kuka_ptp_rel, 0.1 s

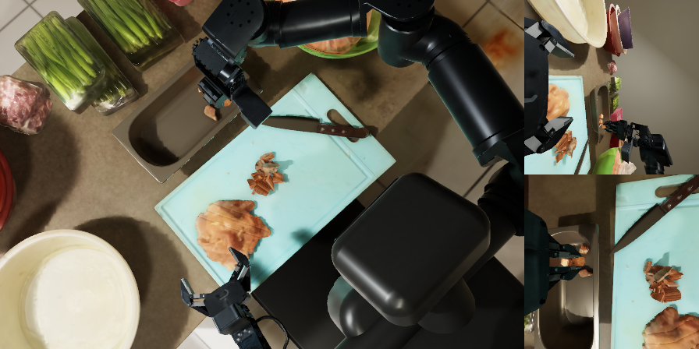R joints -81 -19 95 -66 21 -42 70, 508 -49 86, 8 1 -100, -2 100 1, 16. L joints 70 12 6 -151 9 4 -2, 260 222 139, 96 -16 -24, -17 -99 -1, 107. Camera 206 108 1012, 11 -11 -99, -68 -73 0

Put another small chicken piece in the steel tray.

R: PTP_REL {A1 0.49, A2 0.49, A3 0.23, A4 0.80, A5 0.98, A6 -0.01, A7 -1.17}
R: GRIP(11.2)
